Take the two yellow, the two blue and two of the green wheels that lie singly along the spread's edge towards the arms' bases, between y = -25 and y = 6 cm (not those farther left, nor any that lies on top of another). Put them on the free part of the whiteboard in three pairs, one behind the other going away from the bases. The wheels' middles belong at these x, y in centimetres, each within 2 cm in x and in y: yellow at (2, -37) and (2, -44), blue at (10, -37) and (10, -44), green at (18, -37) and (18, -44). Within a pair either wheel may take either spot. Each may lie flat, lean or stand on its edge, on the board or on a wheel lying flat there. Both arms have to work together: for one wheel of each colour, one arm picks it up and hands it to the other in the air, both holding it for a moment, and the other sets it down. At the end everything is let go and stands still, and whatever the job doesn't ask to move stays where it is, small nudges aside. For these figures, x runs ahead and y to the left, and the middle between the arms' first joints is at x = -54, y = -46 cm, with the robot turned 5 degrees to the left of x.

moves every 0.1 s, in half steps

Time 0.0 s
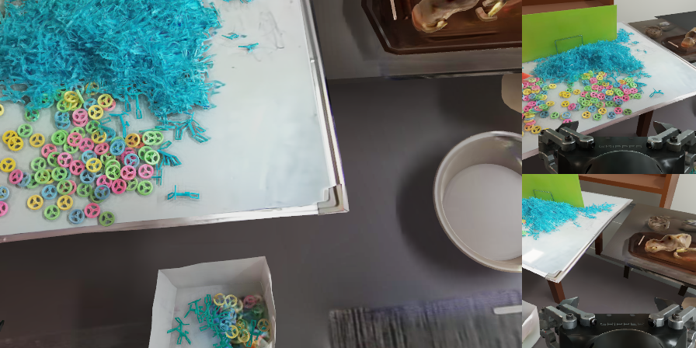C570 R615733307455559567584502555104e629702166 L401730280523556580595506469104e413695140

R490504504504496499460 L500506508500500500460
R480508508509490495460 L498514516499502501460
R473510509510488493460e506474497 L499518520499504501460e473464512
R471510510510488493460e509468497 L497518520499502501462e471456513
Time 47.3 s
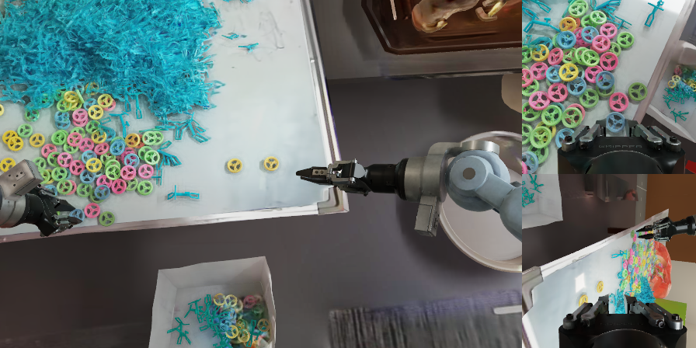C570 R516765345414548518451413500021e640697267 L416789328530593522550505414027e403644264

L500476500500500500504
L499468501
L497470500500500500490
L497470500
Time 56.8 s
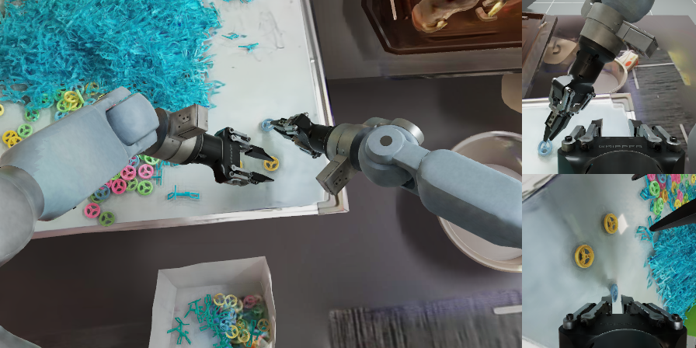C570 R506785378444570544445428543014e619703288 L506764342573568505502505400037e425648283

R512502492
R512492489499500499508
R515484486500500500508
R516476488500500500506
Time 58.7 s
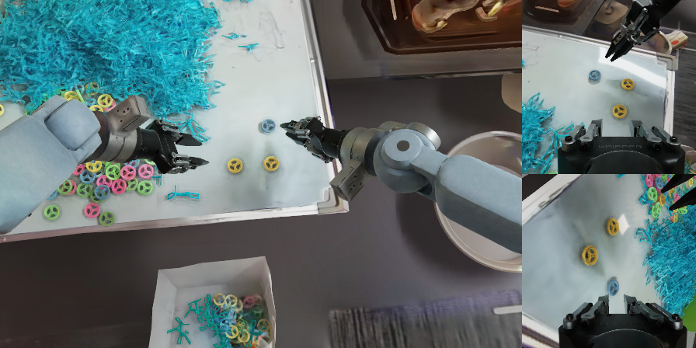C570 R511780374444570544445429544021e624700285 L476770352559577524535502406037e418645277

L228542503485430528500e444482449
L149554459478406535500e430480428
L230542455482434525500e445490444
L306532427482450516500e462494456
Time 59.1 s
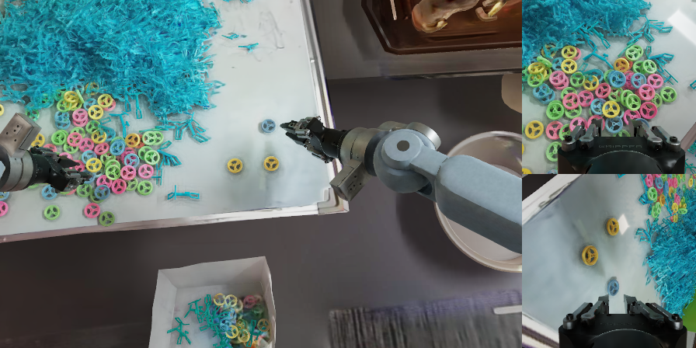C570 R511780374444570544445429544021e624700285 L419779348527590535576503435037e406643266

L349520436485456514500e471492464
L393518447490472510500e478498474
L483502488
L504498502
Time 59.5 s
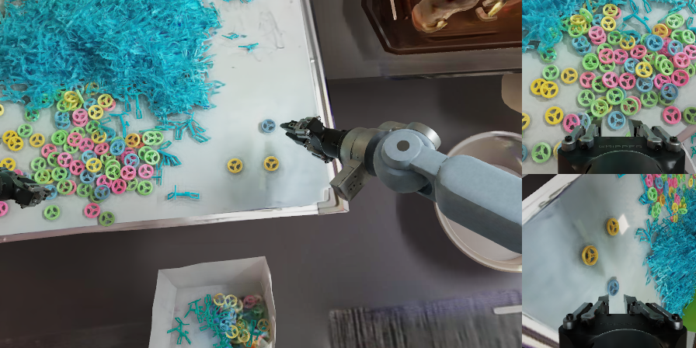C570 R511780374444570544445429544021e624700285 L401781340514593533587504450037e402642262

hold
hold
L503512500
L503524500
L503532497
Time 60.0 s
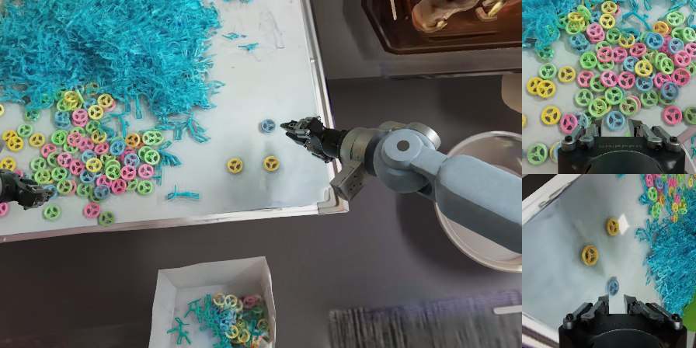C570 R511780374444570544445429544021e624700285 L401784340515593533587504450037e402643263

L501524499
L500518500
L499516501
L499514501
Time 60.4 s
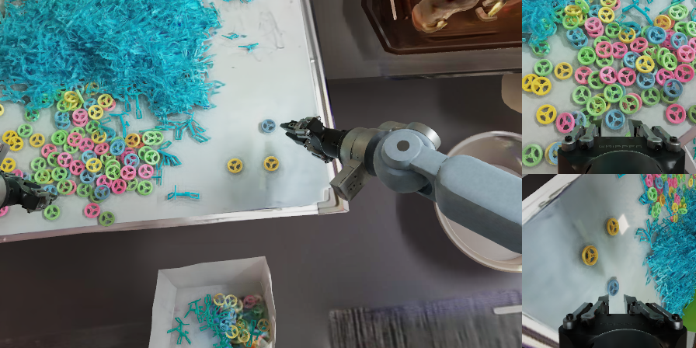C570 R511780374444570544445429544021e624700285 L402788340515593533587504450037e402646264

L500512500
L500506503
hold
L499502501501500501482
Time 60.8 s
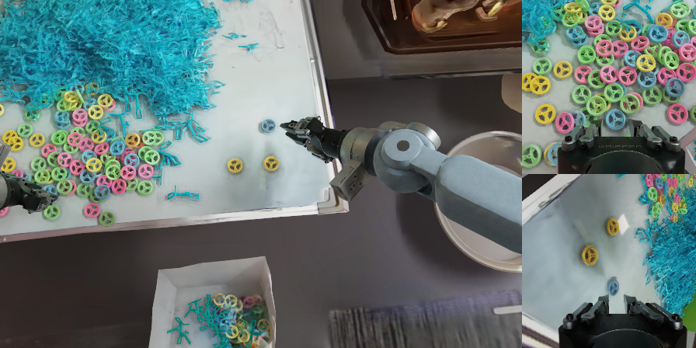C570 R511780374444570544445429544021e624700285 L401789340514593533587505450035e402647264

L500502500500500500482
L501502499500500500487
L500502500500500500493
L500500500500500500493
L501500499500500500493
L501488499
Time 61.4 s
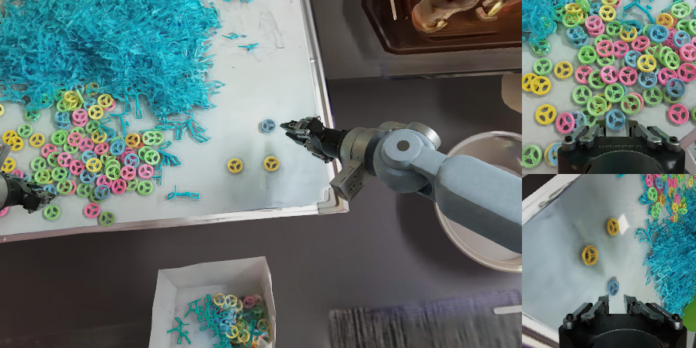C570 R511780374444570544445429544021e624700285 L402789340514593534587505450027e402646264

L501476499
L499468501
L497468500
L497470500
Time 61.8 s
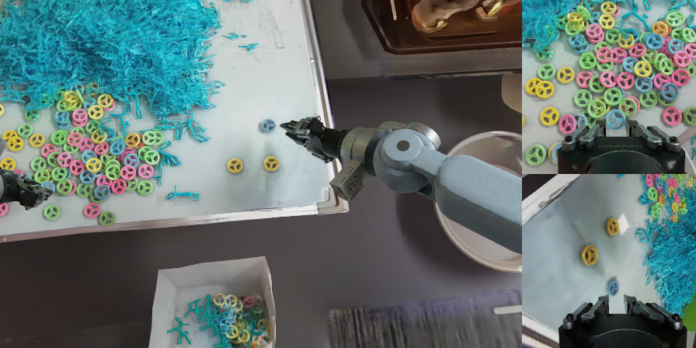C570 R511780374444570544445429544021e624700285 L402783340515593534587504450027e402643262

L497472500
L499482499
L497494497
L497500497
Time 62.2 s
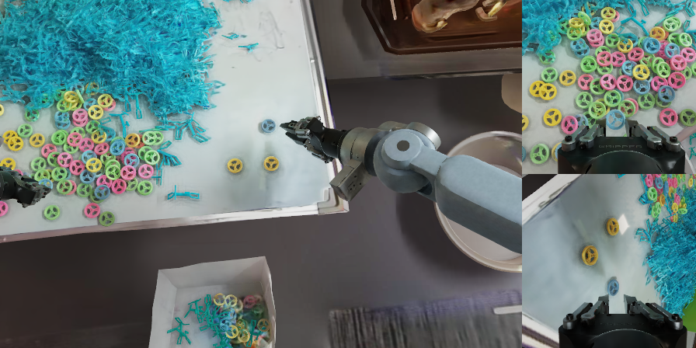C570 R511780374444570544445429544021e624700285 L402780340515593534587504450027e402641261

hold
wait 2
L523496525503504500490e509502513
L599488588510516502490e542508551
L712486655516532499490e585522593
